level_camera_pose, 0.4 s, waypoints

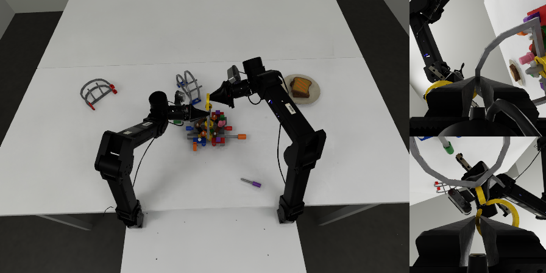R 7 683 543, -95 31 -7, -4 -32 -95, 7. L -9 740 509, 100 0 -6, 2 92 40, 8. Camera 908, -2 87 49, 100 2 0
R502671386405531493496468405007 L498685377600500494502592540008

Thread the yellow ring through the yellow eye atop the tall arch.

R502674386405526483497439421000 L498685377600500494502592540000
